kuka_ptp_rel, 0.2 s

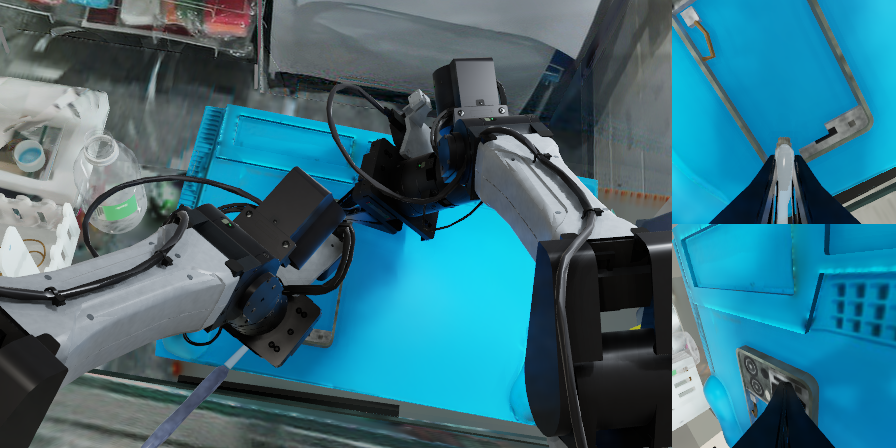R joints 14 137 102 -38 -40 26, 467 -23 21, 7 67 -74, -7 -73 -67, 0. L joints -34 108 67 -34 -1 -2, 323 35 29, 22 -13 -97, -53 -85 -1, 12. Camera 0 3 852, 47 -2 -88, 12 -99 9

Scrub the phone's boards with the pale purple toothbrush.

L: PTP_REL {A1 -3.29, A2 2.77, A3 3.62, A4 -0.96, A5 -1.00, A6 -3.20}
L: GRIP(0.0)
